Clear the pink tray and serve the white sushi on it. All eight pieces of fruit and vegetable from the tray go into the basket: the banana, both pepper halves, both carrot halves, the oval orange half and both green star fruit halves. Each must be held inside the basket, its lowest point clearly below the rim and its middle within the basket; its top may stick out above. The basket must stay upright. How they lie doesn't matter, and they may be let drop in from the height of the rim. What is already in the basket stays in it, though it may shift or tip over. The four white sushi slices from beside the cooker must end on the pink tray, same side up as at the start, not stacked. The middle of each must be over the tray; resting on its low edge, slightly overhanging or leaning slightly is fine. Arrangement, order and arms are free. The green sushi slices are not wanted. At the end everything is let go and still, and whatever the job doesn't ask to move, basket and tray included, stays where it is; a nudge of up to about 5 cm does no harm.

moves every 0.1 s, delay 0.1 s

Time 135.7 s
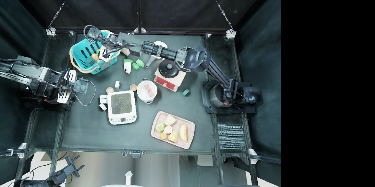C574 R445684363439577521469500405038 L428683304525597496517500599063

R495494508501500505490
R497496509501501504490
R498495509501501504490
R498495509500501504490
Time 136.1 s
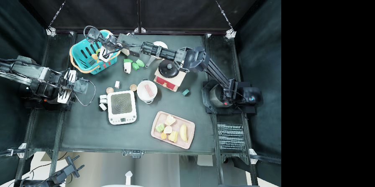C574 R444686363437575521470500405038 L428683304525597496517500599063

R498495509500501504490
R498495509501501504490
R499493508501501503523
R500489507500501503523
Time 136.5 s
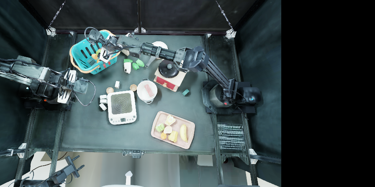C574 R443688364436574521470500405039 L428683304525597496517500599063

R501489507500501503519
R500489504
R499488501
R500489501
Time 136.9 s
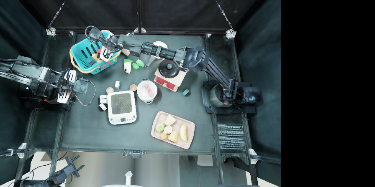C574 R443689366435573521469500405059 L428683304525597496517500599063

R500489501
R500488500
R500490500
R500490501
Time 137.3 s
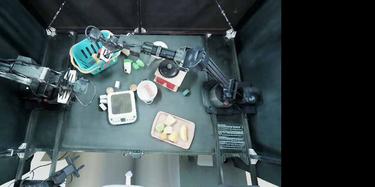C574 R443688366435573521469500405059 L428683304525597496517500599063

R499491501
R499491501
R499492501
R499493501
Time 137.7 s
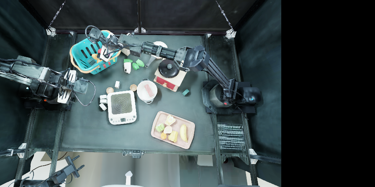C574 R443688366435573521469500405059 L428683304525597496517500599063

R499495501
R499496501
R499498501
hold
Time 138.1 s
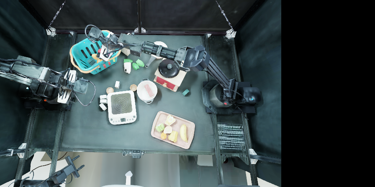C574 R443686366434572521469500405059 L428683304525597496517500599063

hold
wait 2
R504487498500499499500
R507474495501497498500
R517474486502494497500
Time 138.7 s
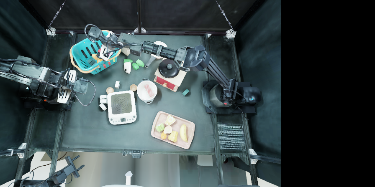C574 R444684365435573521470500405059 L428683304525597496517500599063

R525481478502492496500
R531493472502491495500
R532503469502490494500
R532508466502489493500
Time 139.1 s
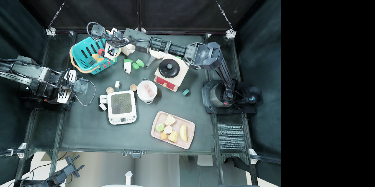C574 R452676360436574518478504403059 L428683304525597496517500599063

R532511465502488492500
R522511475501492494500
R522513476501491494500
R527515474501489492500
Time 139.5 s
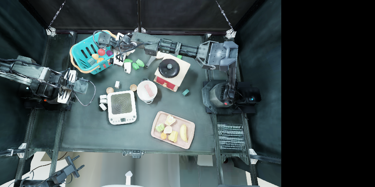C574 R462676351438578513491509401059 L428683304525597496517500599063

R531515470502488491500
R533516467502487491500
R534519466502486490500
R531519470502488491500
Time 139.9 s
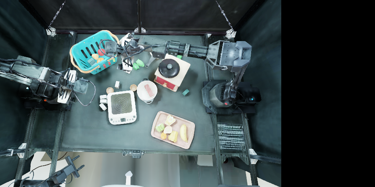C574 R472677343443582507506513401059 L428683304525597496517500599063

R531519470502487490500
R533520469502486489500
R530521472501488490500
R531521471501488490500
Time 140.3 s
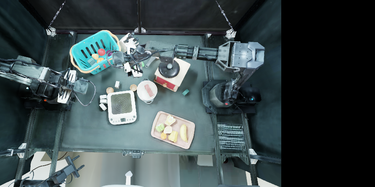C574 R482679334449586503522516404059 L428683304525597496517500599063

R533522470502486489500
R530521472502487489500
R531522473502487489500
R533522472503486489500
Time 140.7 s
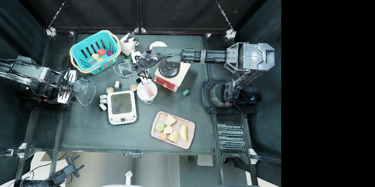C574 R491681325456590498538517409059 L428683304525597496517500599063

R530522474502488489500
R531523473502487489500
R534523472503486488500
R532523475503488489500
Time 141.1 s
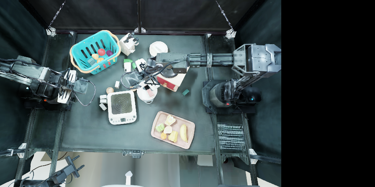C574 R501683317464593496552516416059 L428683304525597496517500599063

R533523473503487489500
R535523472503486488500
R533523474503487488500
R534524473503487488500
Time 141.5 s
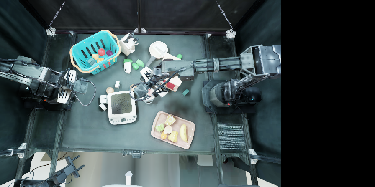C574 R511686309473596495566515426059 L428683304525597496517500599063

R536524473503487488500
R537524473503487488500
R538524472503487488500
R538523472504487488500
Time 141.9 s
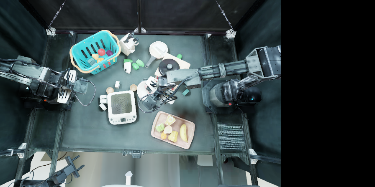C574 R521688300481598495577512437059 L428683304525597496517500599063

R540524472504487488500
R529520481503491490500
R529520482503492491500
R532522481503492490500
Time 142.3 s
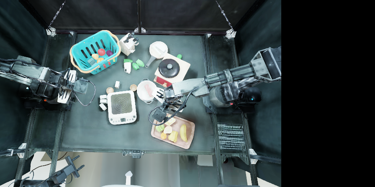C574 R530691291488599496585508448059 L428683304525597496517500599063

R534522479503492490500
R530521481503493490500
R526519486503494491500
R523519489503496492500
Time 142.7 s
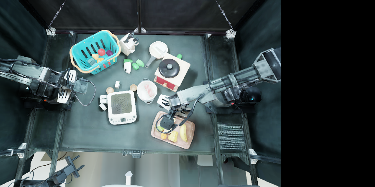C574 R538693285493600498590505456059 L428683304525597496517500599063

R521518491503497493500
R519517493503497493500
R517516494502497493500
R516516495502498493500
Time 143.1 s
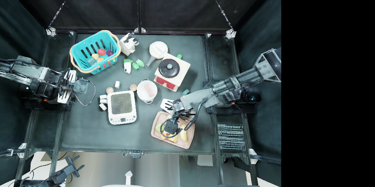C574 R542694282495600498591504459059 L428683304525597496517500599063

R516516495502498493500
R516517495503498493500
R515516496503498493500
R513516498503499494500
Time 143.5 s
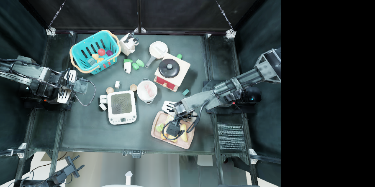C574 R544695280496600499592503461059 L428683304525597496517500599063

R511515501502499494500
R510515501502500494500
R509514502502500494500
R509515502503499494500
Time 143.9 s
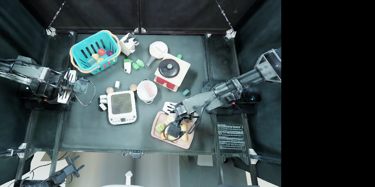C574 R545695279497600499592503461059 L428683304525597496517500599063

R508514501502499495500
R505510500501499496500
R503505500
R501502500
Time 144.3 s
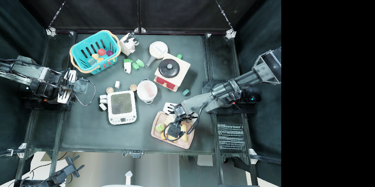C574 R547698280501600501592499462059 L428683304525597496517500599063

hold
hold
hold
R493511493
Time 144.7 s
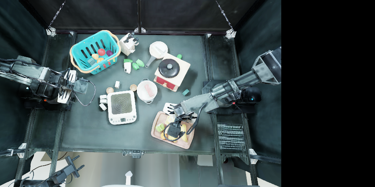C574 R547698280502600501592499462059 L428683304525597496517500599063

R488521487501501500500
R488519486
R491518491
R493518496
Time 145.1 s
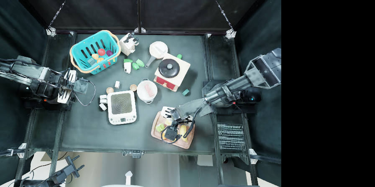C574 R546705277503600502592498462059 L428683304525597496517500599063

R495519499
R498517501
R499510501
R499508501
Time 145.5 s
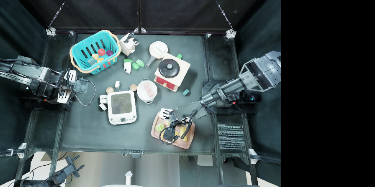C574 R544711276502600501593499462059 L428683304525597496517500599063

R500508501
R500508501
R500508501
R499508501
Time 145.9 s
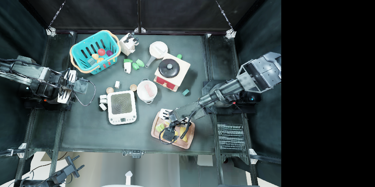C574 R544714276502600501593499462059 L428683304525597496517500599063

R500509502
R500506501
R500503501
hold
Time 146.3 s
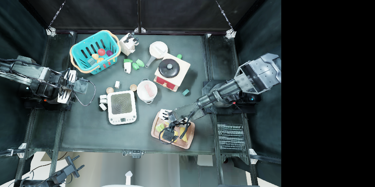C574 R544716276502600501593499462059 L428683304525597496517500599063

hold
hold
R500500501500501501460
R500499501500500501460
R499499500499500500460
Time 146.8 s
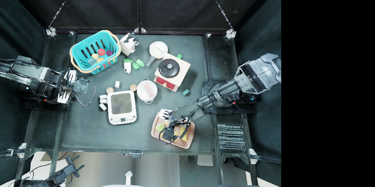C574 R544717276502600501592499462046 L428683304525597496517500599063

R499499500499500500460
R499499500500500501460
R499499500500500501460
hold
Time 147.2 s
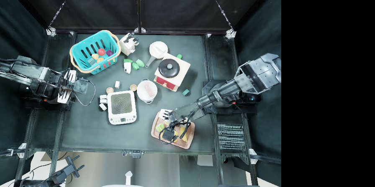C574 R544717276502600501592499462045 L428683304525597496517500599063

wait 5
R500486500
R500473500
R497456501
R494445501499502501490
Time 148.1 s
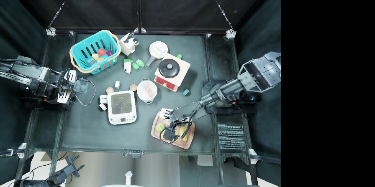C574 R545712276502600502592499462045 L428683304525597496517500599063

R480445513497506504490
R466450526497511507490
R461462532496513508490
R464472530497512507490
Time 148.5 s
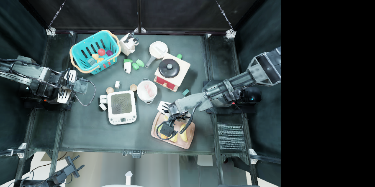C574 R538695282498600500589502455045 L428683304525597496517500599063

R467478526497511507490
R475483518497508505490
R474486519497508505490
R471487522497510506490
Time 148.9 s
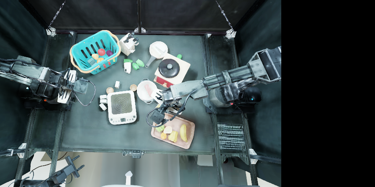C574 R529688290490599497582507444045 L428683304525597496517500599063

R466487526497512507490
R474490520497509505490
R473491520497509505490
R470490522497511506490
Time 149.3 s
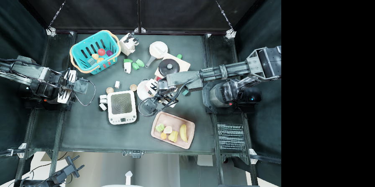C574 R520684298483598496575510435045 L428683304525597496517500599063

R465489528496513507490
R474493521497510505490
R474493521497510506490
R470492522497512507490
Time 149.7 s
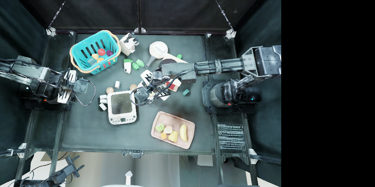C574 R511682305476597495566512426045 L428683304525597496517500599063

R466490526496514508490
R465490529496515508490
R464490530496515508490
R465491528496514508490
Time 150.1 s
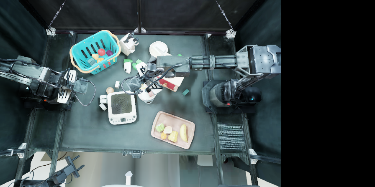C574 R501679314468595496553514416045 L428683304525597496517500599063

R465491529496514508490
R465491530496515509490
R466489529496514509490
R466490530496514509490
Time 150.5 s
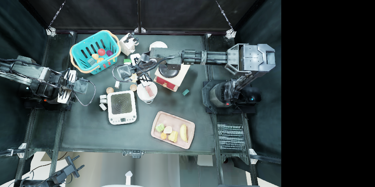C574 R491677323459591498537515408045 L428683304525597496517500599063

R465489530496514509490
R465491530497514509490
R465491531497514509490
R465491532497514509490
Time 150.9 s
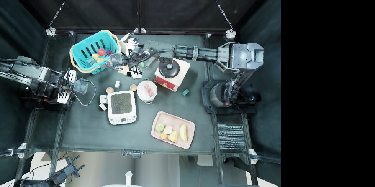C574 R480675332452587502521513403045 L428683304525597496517500599063

R464490533497514509490
R464491534497514509490
R464492534497513509490
R465492534497513509490
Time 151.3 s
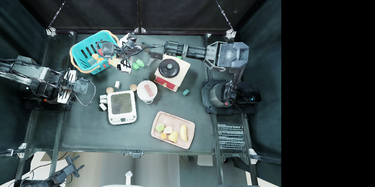C574 R468675342445583506504510401045 L428683304525597496517500599063

R474492526498510507490
R475494526499509507490
R471495528498510508490
R467496533498511508490
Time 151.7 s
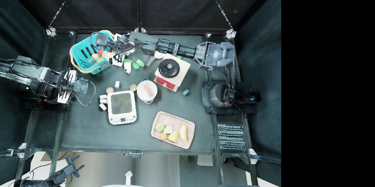C574 R459675350441580511491507401045 L428683304525597496517500599063

R475495528499509507490
R478499526499508506490
R478502523499508506490
R478504523499508506490
